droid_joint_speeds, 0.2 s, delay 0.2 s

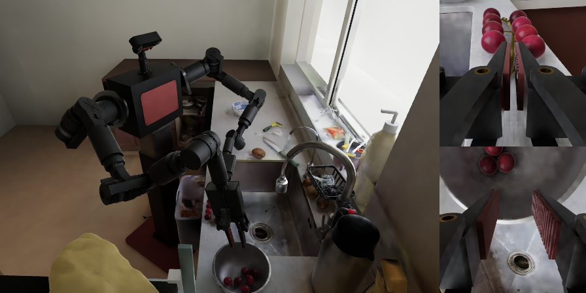R joints -37 62 108 -74 23 117 78, 682 -363 101, 28 1 -96, -91 -31 -26, 31. L joints 24 71 -2 -81 46 20 -122, 467 -173 17, 36 -89 -28, -93 -37 0, 4. Camera 929 -826 824, -46 68 -57, 83 56 0

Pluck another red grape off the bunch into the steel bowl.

[-0.04, 0.09, -0.11, -0.09, 0.14, 0.16, -0.22, 0.61, 0.00, 0.00, 0.00, 0.00, 0.00, 0.00, 0.00, 1.00]
